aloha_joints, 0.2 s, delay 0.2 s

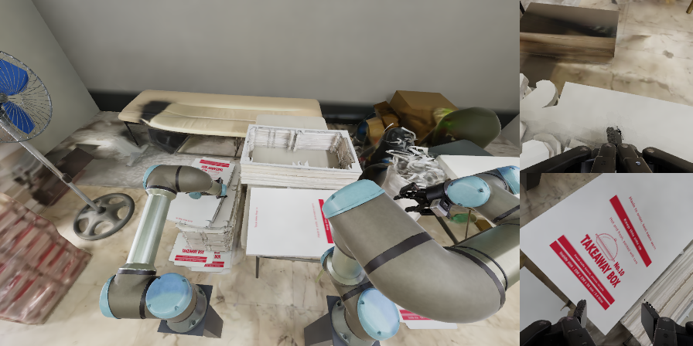R joints 25 -105 115 -91 -64 -31, 369 -508 269, 34 32 -88, 50 73 46, 60. L joints 92 -14 72 -152 -120 -98, 736 339 -270, 8 -50 -86, -99 -17 1, 0. Camera -124 37 912, 69 4 -72, 7 -100 2
[1.609, -0.251, 1.253, -2.659, -2.100, -1.715, 0.00, 0.434, -1.832, 2.005, -1.586, -1.116, -0.536, 0.68]

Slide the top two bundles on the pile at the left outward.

[1.600, -0.253, 1.251, -2.664, -2.099, -1.726, 0.00, 0.434, -1.832, 2.005, -1.586, -1.116, -0.536, 0.68]
